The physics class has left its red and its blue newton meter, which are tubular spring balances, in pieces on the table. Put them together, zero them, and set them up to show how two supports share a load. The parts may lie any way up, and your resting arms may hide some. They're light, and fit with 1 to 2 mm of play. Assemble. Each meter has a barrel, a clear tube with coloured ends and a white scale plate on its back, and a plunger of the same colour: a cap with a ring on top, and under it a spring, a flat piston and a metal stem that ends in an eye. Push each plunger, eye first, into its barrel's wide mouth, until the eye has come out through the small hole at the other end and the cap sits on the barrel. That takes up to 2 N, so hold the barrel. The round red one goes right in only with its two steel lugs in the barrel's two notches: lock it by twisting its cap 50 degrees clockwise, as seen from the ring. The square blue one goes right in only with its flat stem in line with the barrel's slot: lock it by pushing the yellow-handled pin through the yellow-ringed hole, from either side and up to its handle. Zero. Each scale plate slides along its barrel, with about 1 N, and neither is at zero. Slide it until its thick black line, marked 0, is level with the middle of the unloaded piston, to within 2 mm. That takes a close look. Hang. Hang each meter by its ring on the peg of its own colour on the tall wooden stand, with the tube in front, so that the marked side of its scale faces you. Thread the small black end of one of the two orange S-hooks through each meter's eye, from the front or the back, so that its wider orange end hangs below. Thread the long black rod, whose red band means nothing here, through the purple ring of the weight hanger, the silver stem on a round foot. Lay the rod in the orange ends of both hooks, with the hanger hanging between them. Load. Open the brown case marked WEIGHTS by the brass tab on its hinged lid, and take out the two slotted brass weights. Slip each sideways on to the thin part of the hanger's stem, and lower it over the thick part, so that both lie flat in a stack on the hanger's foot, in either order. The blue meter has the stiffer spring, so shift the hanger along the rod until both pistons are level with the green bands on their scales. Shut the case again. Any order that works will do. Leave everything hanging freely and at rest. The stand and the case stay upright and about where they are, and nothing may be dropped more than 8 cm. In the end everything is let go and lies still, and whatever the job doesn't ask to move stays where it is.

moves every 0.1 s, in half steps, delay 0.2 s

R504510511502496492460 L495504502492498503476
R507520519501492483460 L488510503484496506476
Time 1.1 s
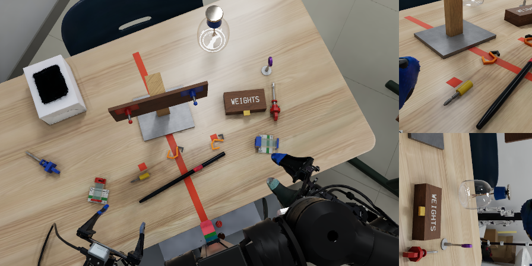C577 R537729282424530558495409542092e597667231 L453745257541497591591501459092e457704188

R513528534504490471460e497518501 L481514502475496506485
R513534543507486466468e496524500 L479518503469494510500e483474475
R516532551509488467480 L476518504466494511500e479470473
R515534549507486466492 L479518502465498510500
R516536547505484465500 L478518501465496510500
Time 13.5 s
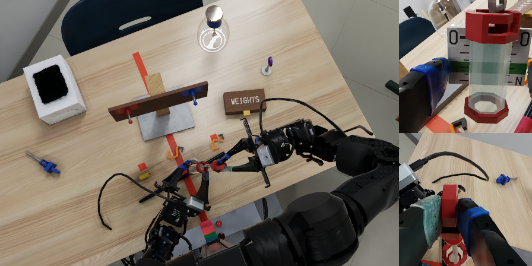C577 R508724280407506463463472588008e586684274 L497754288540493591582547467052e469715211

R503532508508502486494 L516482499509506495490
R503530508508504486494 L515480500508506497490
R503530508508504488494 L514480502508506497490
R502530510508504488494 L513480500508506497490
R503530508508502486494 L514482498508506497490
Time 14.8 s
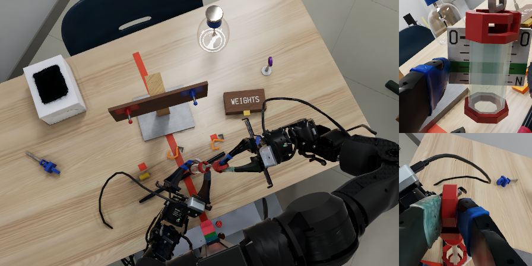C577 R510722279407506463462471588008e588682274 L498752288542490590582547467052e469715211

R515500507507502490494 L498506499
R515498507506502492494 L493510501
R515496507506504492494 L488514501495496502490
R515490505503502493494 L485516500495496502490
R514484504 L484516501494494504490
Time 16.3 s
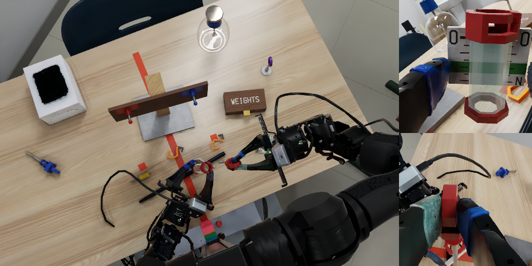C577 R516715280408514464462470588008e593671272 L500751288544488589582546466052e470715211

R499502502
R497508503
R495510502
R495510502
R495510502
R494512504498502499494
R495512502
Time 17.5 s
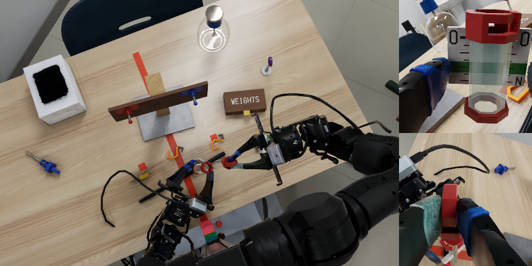C577 R514720281407513465463471588008e591676273 L500751288544488589582546466052e470715211

R496514500
R494512499
R496506500
R497504501
hold
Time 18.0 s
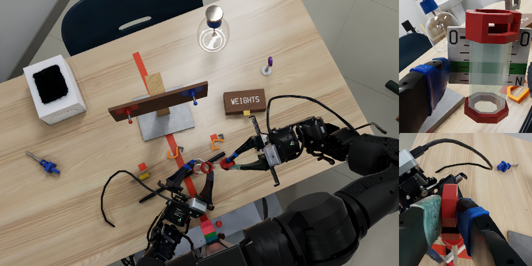C577 R513722281407514465463472588008e590678273 L500751288544488589582546466052e470715211

hold
hold
hold
R494508499503498497494
R489516499506496496494
R486518498506494496494
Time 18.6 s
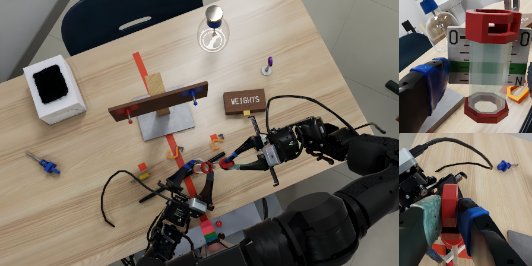C577 R512723281407515465462472588008e589679273 L500751288544488589582546466052e470715211

R487520499506496496494
R487518499505496498494
R489516499505496498494
R491512500
R492510498503498497494
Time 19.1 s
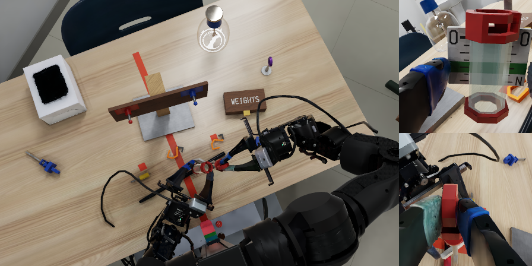C577 R510728280409519462458468585008e587682274 L500751288544488589582546466052e470715211

R492512498503498497494
R492512498503496497494
R494506499
R496502500
hold
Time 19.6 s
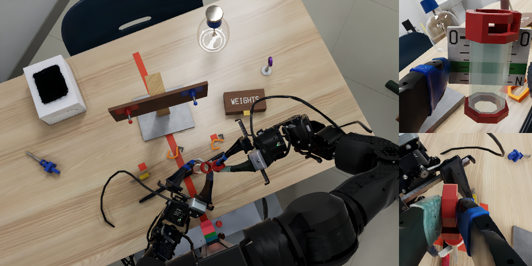C577 R508731280411523461455466583008e586684275 L500751288544488589582546466052e470715211

hold
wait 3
R496502498
R495506497500502500494
R495508497500504500494
R495508497
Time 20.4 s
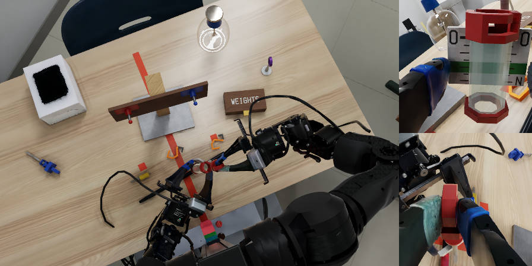C577 R507731280411523461455466583008e585684275 L499751288543488589582546466052e470715211

R493508497498504499494
R493512497
R492512494
R492512494
R494506493
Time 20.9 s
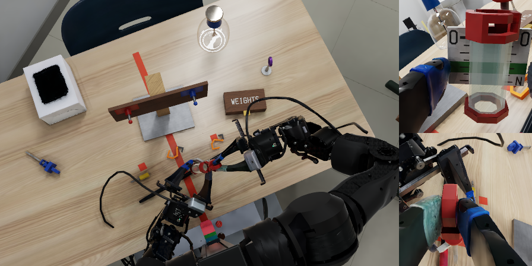C577 R506734281410525464457467584008e585686275 L499751288543489590582546467052e469715211

R496502494 L504498500
R497500492 L506498501
R497500492 L506498501
R496500494 L504496500
R496498494 L504496502
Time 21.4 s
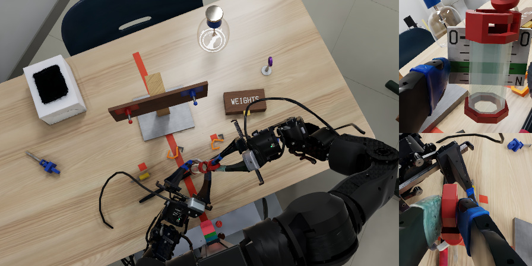C577 R506735281410525464457467584008e584687275 L498752288542489590582547467052e469715211

R498498495 L504496502
R498498495 L504496500
R498498495 L504496502
R498498495 L504496502
R498498495 L504496502
R498498495 L504496502
R498498495 L504496500
R498498495 L504496502
R494502495502506496494 L504496502
R490506498506512492494 L504496500
R487506494509514491494 L504496500
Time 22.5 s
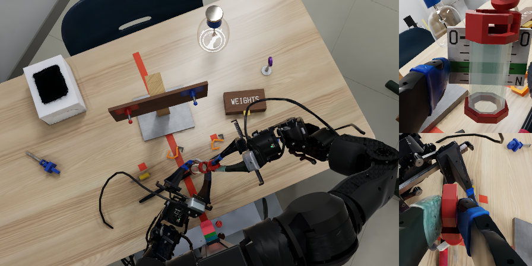C577 R505735281410525465458467584008e584687275 L498752288542490590582547467052e469715211

R485506493511514490494 L505494498
R486514496508508493494 L508492497
R488520501 L510490498505504498490
R489526506 L512490497505506498490
R490528507 L517484497508506497490
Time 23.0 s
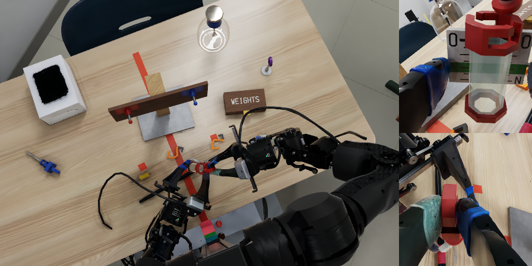C577 R502737280409532475464465586008e586686273 L497753288540492591583546468052e469715211

R495522506 L521478498508508497490
R495524506 L525474498511510496490
R496526505 L528470497511510494490
R496530505503500495494 L530470496513512495490
R497528505503500493494 L535466496514512493490
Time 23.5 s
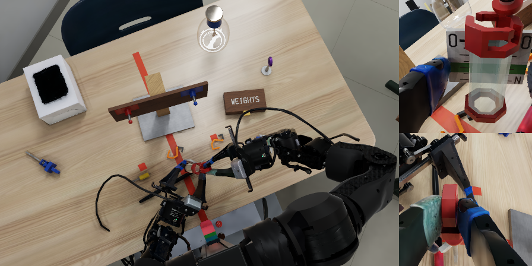C577 R500740280408529474465465587008e583689273 L494756288537496593583547468052e469715211

R499528506502508492494 L537464495516514494490
R499528506499514493494 L539462496517514492490
R501524507494524495494 L539460496517514492490
R502522510491530496494 L541458497519516493490
R505520509491532496494 L544456496519516493490
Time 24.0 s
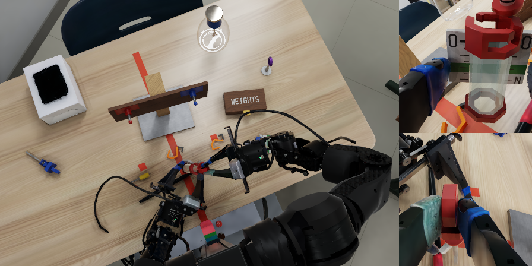C577 R499741281406526478470466589008e583691272 L493757288536498593583546469052e469715211

R506522507489532495494 L544456496519516493490
R507522503487532494494 L544458496519516493490
R505522503486532496494 L543458493519516493490
R504524500485532495494 L543460493517516492490
R505526498485530495494 L542460495517516492490
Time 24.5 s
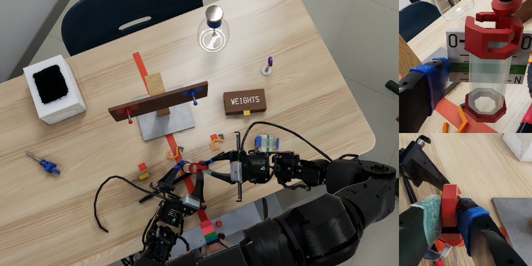C577 R498740282402519503498474597008e585692267 L493757289536498593583547469052e469715211

R506526496483530494494 L542460495517516492490
R506526496483530494494 L543460493517516492490
R505526494481528493494 L542460495517516492490
R506526492480528495494 L542460495517516492490
R504526491479526497494 L542460495517516492490
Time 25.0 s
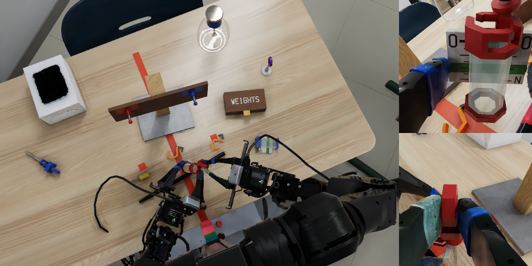C577 R498740284405514529527485595008e585694260 L493757289536498593583547469052e469715211

R504528491478526496494 L542462495517514492490
R503528488483514494494e496510470 L540462494517514492490
R502530486486502492494e498506481 L540462494516514494490
R502530486489496491494 L539462496516514494490
R501530483489494491494 L539462496516514494490
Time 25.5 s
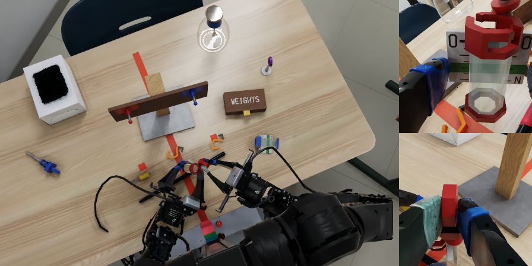C577 R499739286413513548548494588008e585697254 L493757288537497593583546469052e469715211

R501530483489494491494 L540462494516514494490
R501530483489492491494 L540462494516514494490
R501530483490492489494 L540462494516516494490
R501530483490492489494 L540462494517516492490
R501530483490492489494 L540462494517516492490
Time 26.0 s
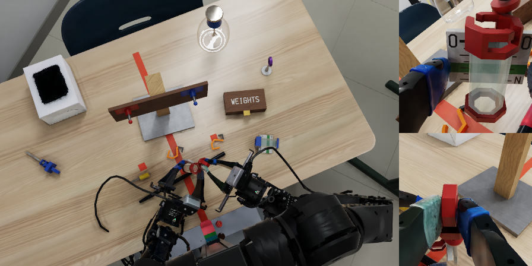C577 R499739286414513549549495587008e585697253 L493757289536498593583546469052e469715210

R501530483489494491494 L540462494517516492490
R501530483489494491494 L540462494516514494490
R501530483490494489494 L540464494516514494490
R501530483490494489494 L540464494516514494490
R508522484493496490494 L542464495516516494490
R513512486495498491494 L542464495516516494490
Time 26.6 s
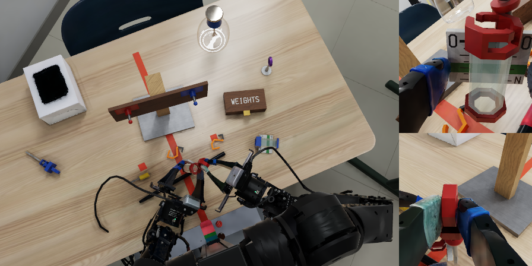C577 R498739286414513549549495587008e585697253 L493757288536497593583546469052e469715210

R517506488498498490494 L539464496516514494490
R516500490500498491494 L534468498514512493490
R517498492501500494494 L528472497511510494490
R518496495501502494494 L523478497509508495490
R517492497503502495494 L517484497508506497490
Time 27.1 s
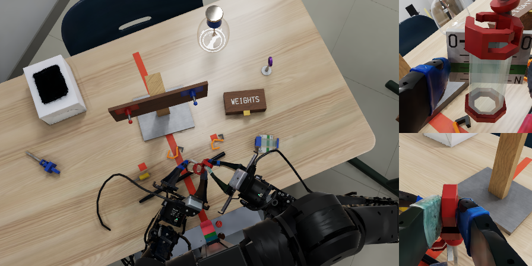C577 R501736285415513551551492586008e587695252 L496754288540493592583546468052e469715211

R516490499504502495494 L512488497505504498490
R517488501504502495494 L506496496
R517484501504502495494
R519480498 L495506497
R522476495 L487512500495496502490
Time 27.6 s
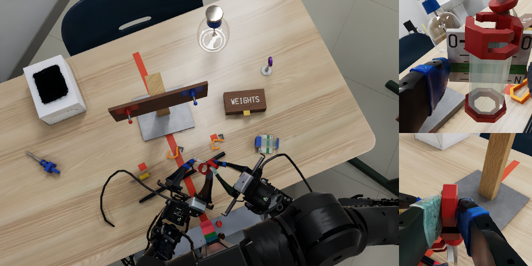C577 R504732284418512555554489583008e590691252 L501750288545486588582547466052e470715211

R525474494 L484516501493494501490
R524474496 L483512503495494502490
R515484500e513478495 L486510502495496502490
R507494503e506490492 L488506501
R506500507 L494504499
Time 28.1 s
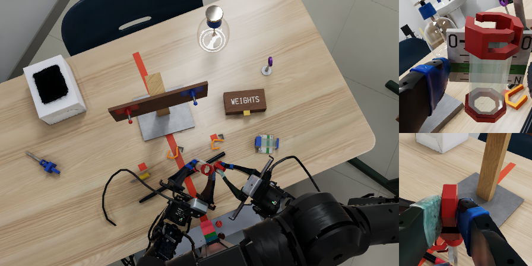C577 R508726282418513555554490583008e593686253 L501750288545487588582546466052e470715211

R505502504
R505502504
R503502503
R503502503
hold
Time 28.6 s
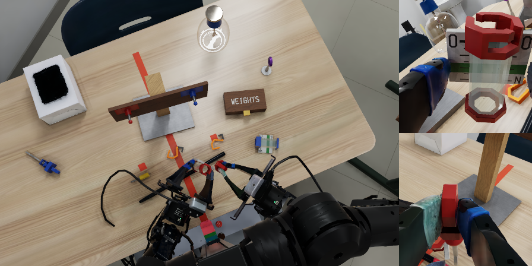C577 R509726282418512555554489583008e594685252 L500751288544488589582546466052e469715211

hold
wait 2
R502498496502492501494
R501494494505484503494
R503488493510474502494
R506486492512468503494
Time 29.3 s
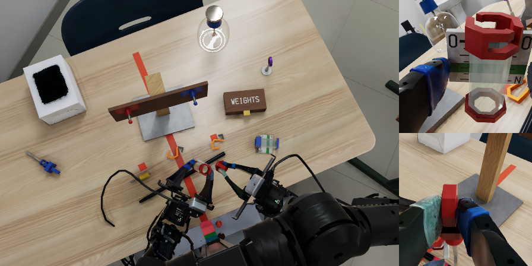C577 R509726281415512551550488586008e594683253 L500751288544488589582546466051e469715211

R509484495514466502494
R509486495513468501494
R509484495513468501494
R508484497514466504494
R505486498514466504494
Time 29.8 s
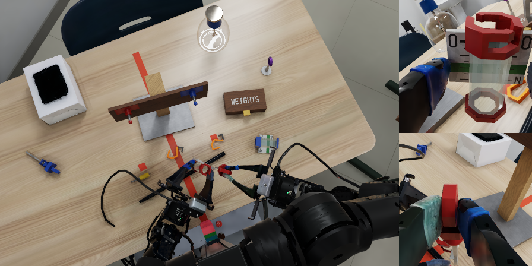C577 R511723278403508525523481595008e595678259 L500751288544488589582546466051e469715211

R503490497514468502494
R500490496514466504494
R495490496512466503494
R494492499512468503494
R495490497513468506494
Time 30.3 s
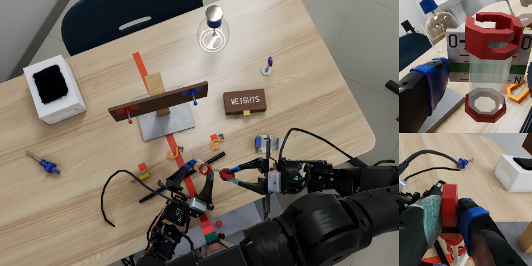C577 R512721275400505496495472596008e595677263 L500751288544488589582546466051e469715211

R495492497511470505494
R495492497509472504494
R495494497509478504494
R493496497507482503494
R492500498503490503494
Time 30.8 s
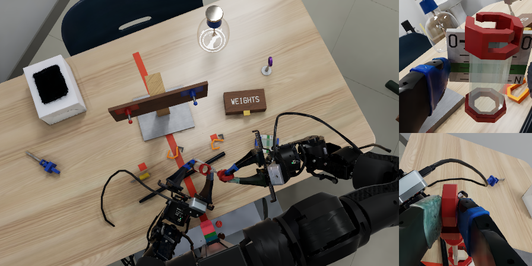C577 R512720273405506470470463588008e593680266 L500751288544488589582546466051e469715211

R488504501
R491506500
R494502499
R496498500
R496496498
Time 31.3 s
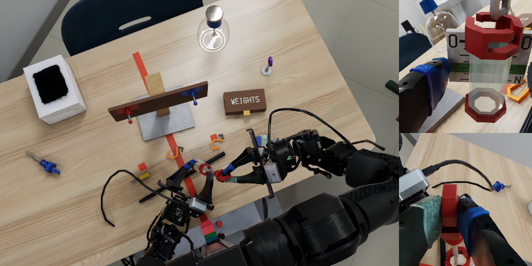C577 R511722273407506465465461585008e591683267 L500751288544488589582546466051e469715211

R498496499
R498496499
R499496497
R499498497
hold
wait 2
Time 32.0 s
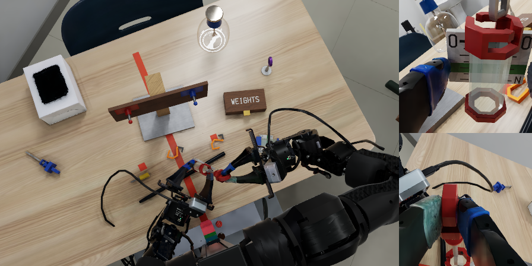C577 R510722273407506464465461585008e590684267 L500751288544488589582546466052e469715211

R497504503
R494508504500498500494
R493516506
R492520507
R490526508
R490528508
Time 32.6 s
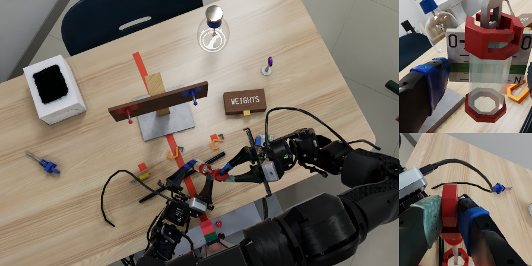C577 R509723274407505463465460585008e589686267 L500751288544488589582546466052e469715211

R492526507
R496516505
R496512505
R496514505
R496516505
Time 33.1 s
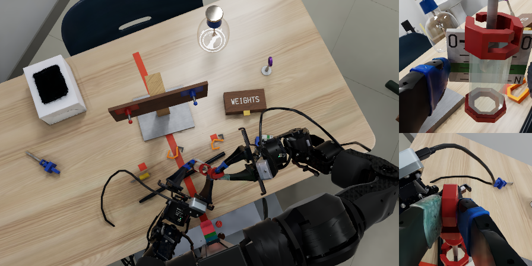C577 R507728276407505464465460585008e585691268 L500751288544488589582546466052e469715211

R496516505
R496516505
R496514505
R499508502
hold
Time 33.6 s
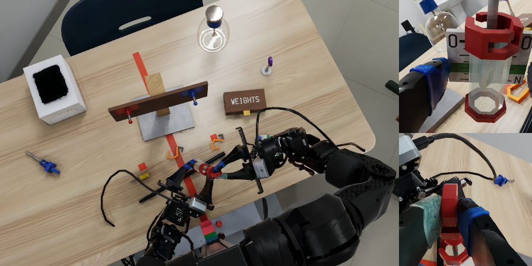C577 R506731276407505463465461585008e583693268 L500751288544488589582546466052e469715211

hold
hold
R499506502
R498508504
R497510503
R497510503
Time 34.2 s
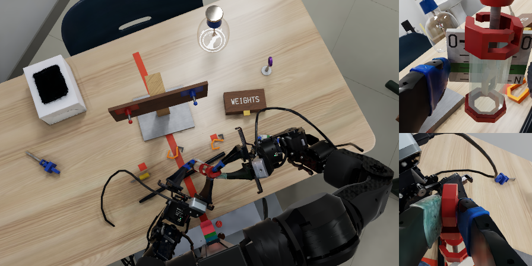C577 R506732277407505463464461585008e582694268 L500751288544488589582546466052e469715211

R495510502
R494512504
R494512504
R496514505
R497508503
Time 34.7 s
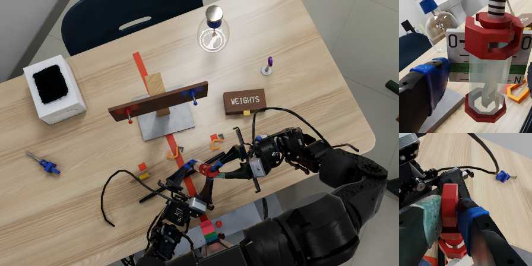C577 R505735277407505463464462585008e581696268 L500751288544488589582546466052e469715211

R499504502
hold
hold
R497508501502500501494
R494514504501502503494
R493518506
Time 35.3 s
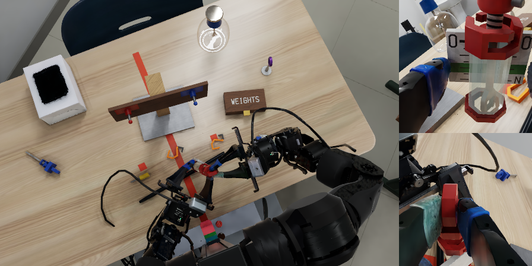C577 R504736278407505463464461585008e579697269 L500751288544488589582546466052e469715211

R494516504
R496514505502502501494
R496514505499506502494
R496516505497510501494
R497510503492520503494
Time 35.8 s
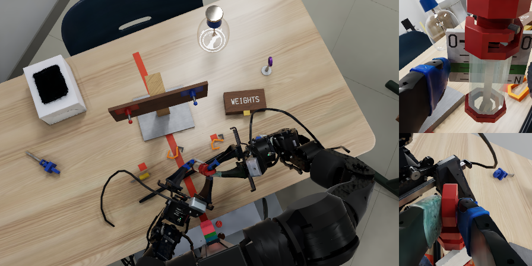C577 R503739279406503465467460585008e576700269 L500751288544489589582546466052e469715211

R499502502488528508494
R500502500487532509494
R500502500487532509494
R500504500488532508494
R498504499486532507494
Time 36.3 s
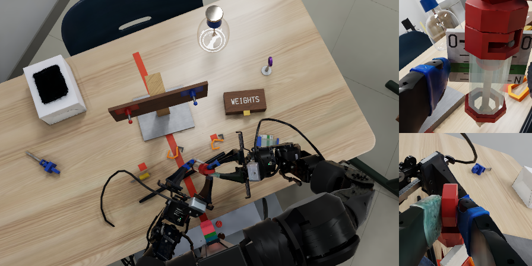C577 R502740280402495483486466593008e576702263 L500751288544488589582546466052e469715211

R498504499486532507494
R501502498485532509494
R501502498485532509494
R500504500485534509494
R500502500485532509494
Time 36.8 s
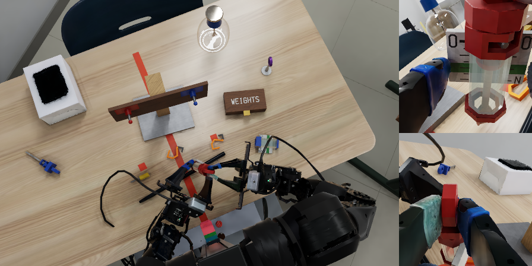C577 R502740280402486512515476596008e577704254 L499751288544489589582546466052e469715211

R501502498485532509494
R501502498486532507494
R501502498485532509494
R501502498491520505494
R501502498497506501494
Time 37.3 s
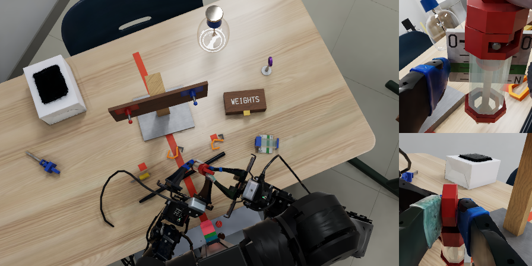C577 R502740281410481540542489590008e575705245 L499751288544488589582546466052e469715211

hold
hold
hold
hold
hold
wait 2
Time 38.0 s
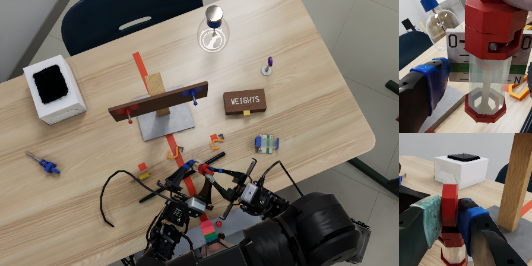C577 R502740281413480545548491588008e574706242 L499751288544488589582546466052e469715211

R501502498498502499516
R501502498498502499516
R500502500500500500512
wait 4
R515502496
R529504489
